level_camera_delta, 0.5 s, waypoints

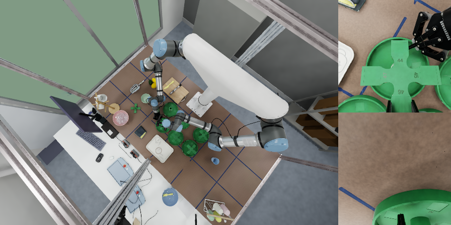R -132 1464 147, 12 79 -61, 98 2 21, 0. L -33 1330 84, -2 100 1, 22 0 98, 32. Camera 1503, 0 98 17, 100 0 0

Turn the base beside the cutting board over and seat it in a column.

R500509496501500498499 L500504499500500500468
